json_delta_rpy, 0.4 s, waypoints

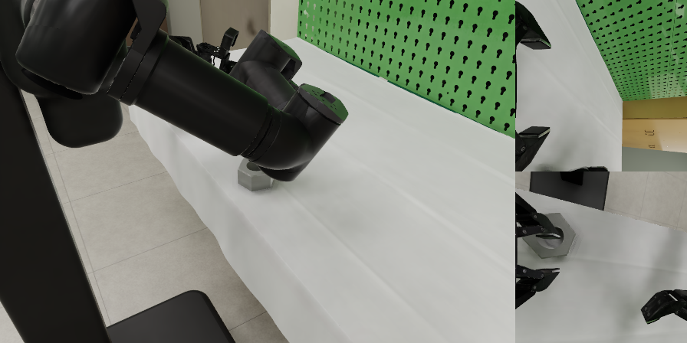R 394 73 102, 6 34 -94, 98 14 12, 45. L 515 257 148, 65 -69 -32, -75 -64 -14, 105. Camera -45 -699 645, 39 71 -58, 88 -48 0

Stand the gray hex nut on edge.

{"right": {"position": {"x": 1.7, "y": 5.5, "z": -8.9}, "rotation": {"roll": -8.1, "pitch": 5.7, "yaw": 10.5}, "grip": 0.42}, "left": {"position": {"x": -12.6, "y": -1.4, "z": -8.0}, "rotation": {"roll": 1.3, "pitch": 2.7, "yaw": -6.3}}}
